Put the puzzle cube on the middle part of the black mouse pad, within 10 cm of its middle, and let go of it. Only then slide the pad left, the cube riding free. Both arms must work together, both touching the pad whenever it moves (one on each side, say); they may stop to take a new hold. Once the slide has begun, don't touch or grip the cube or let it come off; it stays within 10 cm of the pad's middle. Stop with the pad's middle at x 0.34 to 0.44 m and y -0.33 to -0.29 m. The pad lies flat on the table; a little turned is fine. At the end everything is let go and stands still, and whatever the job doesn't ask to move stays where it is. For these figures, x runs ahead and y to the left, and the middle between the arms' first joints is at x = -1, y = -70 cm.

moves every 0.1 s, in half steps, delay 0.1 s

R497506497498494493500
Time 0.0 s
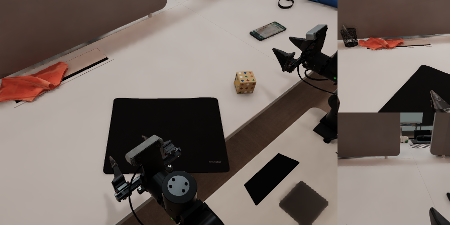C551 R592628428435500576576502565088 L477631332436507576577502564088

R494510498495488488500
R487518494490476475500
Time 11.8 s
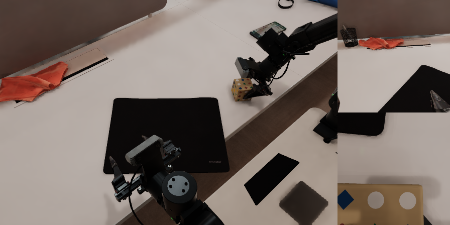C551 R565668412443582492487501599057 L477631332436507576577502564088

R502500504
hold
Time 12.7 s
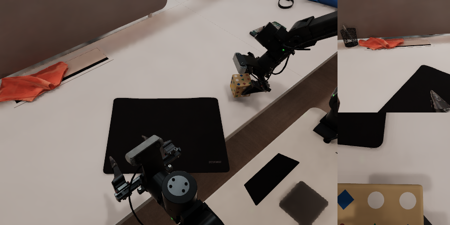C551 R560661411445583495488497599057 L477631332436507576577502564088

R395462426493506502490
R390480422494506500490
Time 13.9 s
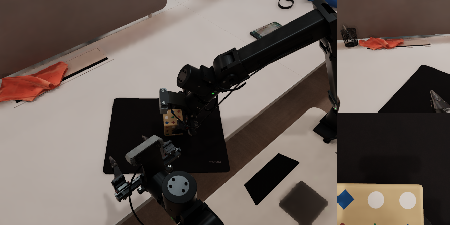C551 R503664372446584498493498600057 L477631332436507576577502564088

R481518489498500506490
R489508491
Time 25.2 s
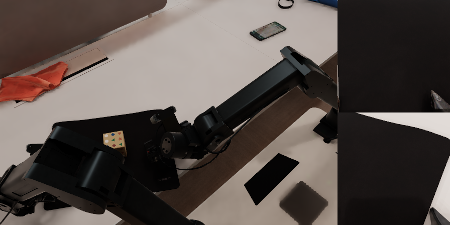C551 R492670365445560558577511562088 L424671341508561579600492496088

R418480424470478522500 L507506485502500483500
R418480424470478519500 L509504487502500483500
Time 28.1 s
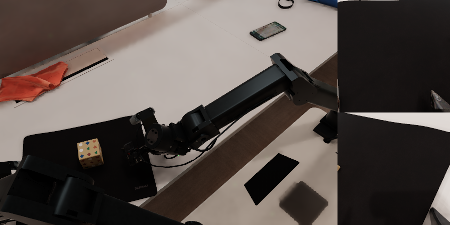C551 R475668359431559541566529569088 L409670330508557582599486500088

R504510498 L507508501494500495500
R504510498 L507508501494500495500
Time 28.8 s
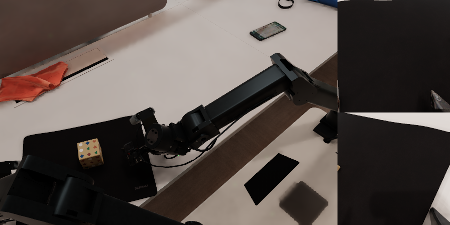C551 R476668359431559541566529569088 L409670330508558581599485500088

R538460493 L491456479
R539432489 L493430468
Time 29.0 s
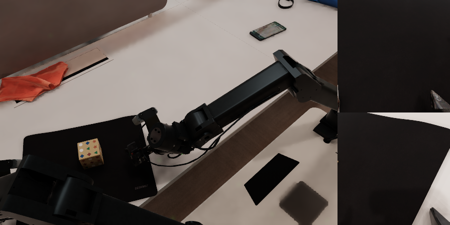C551 R479669358432562539566528570088 L409670329511560579598482500088

R531406485503504505500 L493408465506500505500
R517378486504506514500 L492394467508500512500
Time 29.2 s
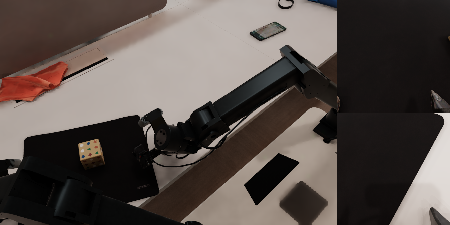C551 R485668356436567537566524571088 L411666327514561578597477501088

R505380491504508520500 L491402477508500515500
R498396499506510518500 L492420482508498515500
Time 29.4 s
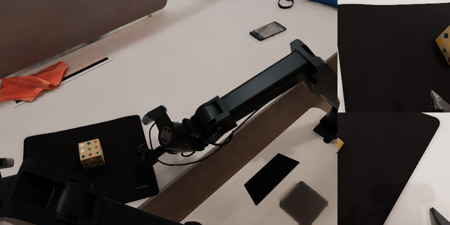C551 R488661353436568536565524572088 L412659324514561578597477500088

R492422509508510518500 L486446488510498513500
R487434515507510519500 L481460494508498515500
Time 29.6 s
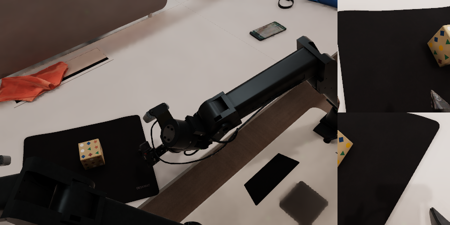C551 R489657351436568536565524572088 L413655322515561578597477500088

R483440517507510519500 L479468497508498515500
R483442517507510519500 L477470499508498515500
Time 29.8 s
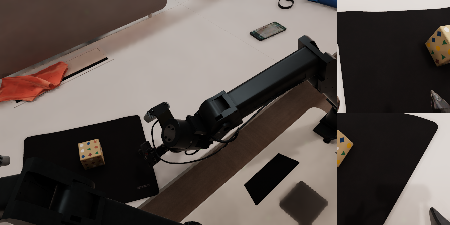C551 R489657351436568536566524572088 L413654322515561578597476500088

R481440516507510519500 L477468499508498515500
R481440516506510521500 L477470499508498515500
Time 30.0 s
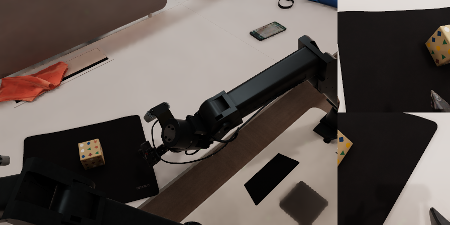C551 R489656352436567537566524571088 L412654322514561578597477500088

R484450513504508517500 L483474501508498512500
R491470508504504511500 L489482501508500509500
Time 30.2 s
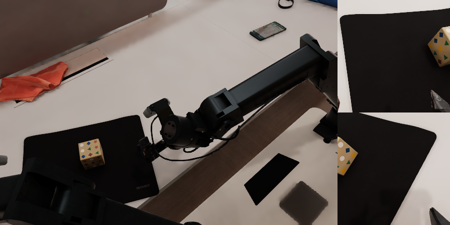C551 R488652352433564539566527570088 L411652322512561578598480500088

R498490506 L493490502506500505500
R499496504 L497494500
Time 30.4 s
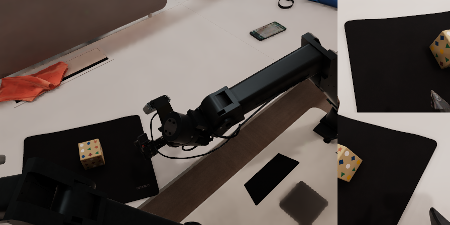C551 R487650353432562540566528570088 L410651322511560580598482500088

hold
hold
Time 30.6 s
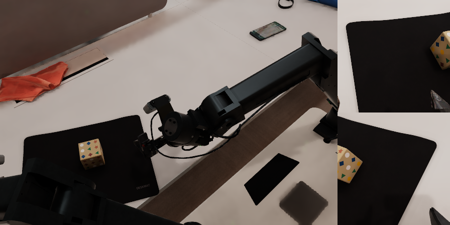C551 R487650353432561540566528569088 L410651322510559580598483500088

hold
hold
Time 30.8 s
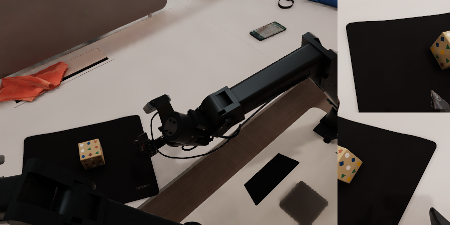C551 R487650353432561540566528570088 L410651322510559580598483500088

hold
hold
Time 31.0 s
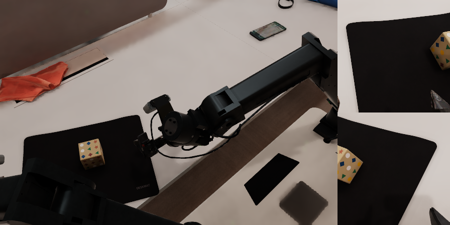C551 R487649353432561540566528570088 L410650322510559580598483500088

hold
hold
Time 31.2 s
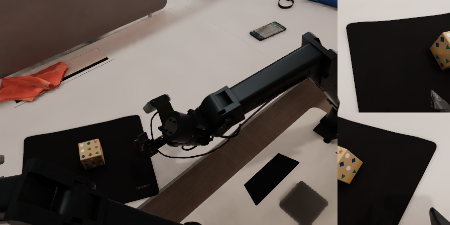C551 R487650353432561540566528570088 L410650322510559580599483500088

hold
hold
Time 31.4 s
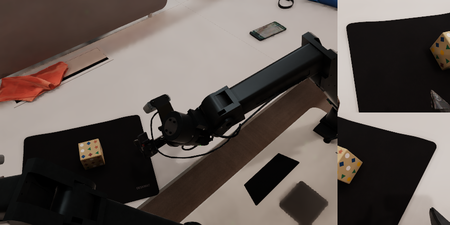C551 R487650353432561540566528570088 L410650322510559580599483500088

hold
hold
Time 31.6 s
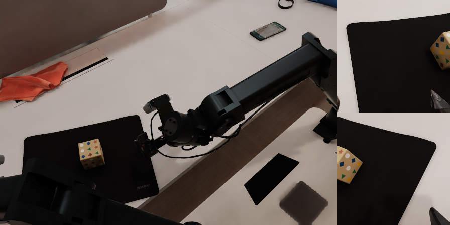C551 R487650353432561540566528570088 L410650322510559580599483500088

hold
hold
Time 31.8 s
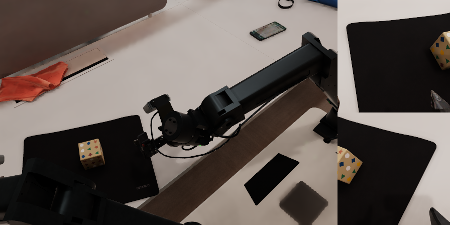C551 R487650353432561540566528570088 L410650322510559580599483500088

done
